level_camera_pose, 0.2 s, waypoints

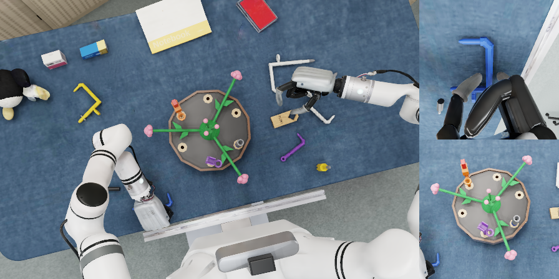R 215 842 173, -55 36 -75, -82 -8 57, 30, tips -21 100 117, -37 127 139, -30 83 79, -44 83 63, -60 81 54. L -170 993 -124, -30 95 -7, 35 4 -94, 23, tips 17 98 119, 42 120 139, 32 81 77, 43 81 61, 56 86 48. Camera 1008, 0 99 10, 100 0 0
R554710293445536425418492557030t500500500i500500500m500500500r500500500l500500500 L458748219470595493535504406023t500500500i500500500m500500500r500500500l500500500

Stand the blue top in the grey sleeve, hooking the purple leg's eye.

R554710293445536425418492557037t500501499 L458749219470595493534504406022t500500499
